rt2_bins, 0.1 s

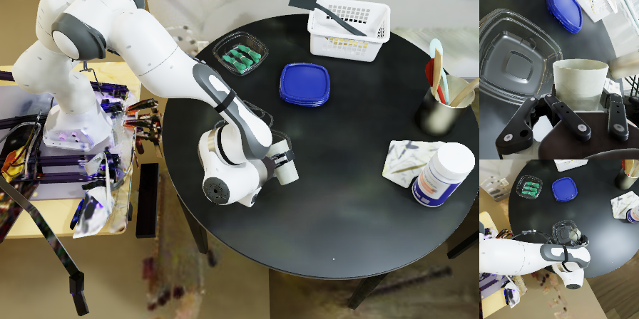R 609 -219 126, 54 60 -59, 76 -4 65, 66. Camera 464 -888 1241, 2 51 -86, 100 -4 -1

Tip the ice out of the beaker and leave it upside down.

0 130 130 124 122 127 129 179
